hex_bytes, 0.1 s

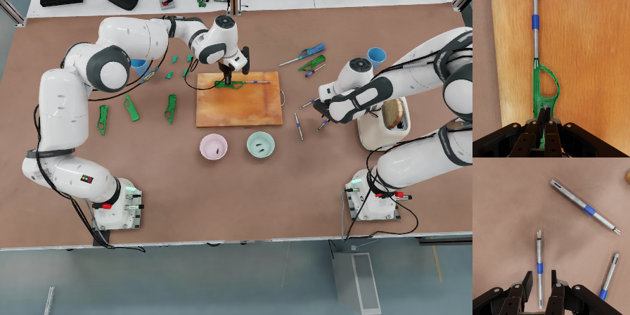R 396 1053 557, 0 100 -1, -74 0 67, 30. L -49 1050 744, 0 100 0, 2 0 -100, 5. Camera 1098, -1 94 33, 100 1 0

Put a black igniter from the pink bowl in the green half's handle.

800800800800800800A8A7F98027F8800800800C6A
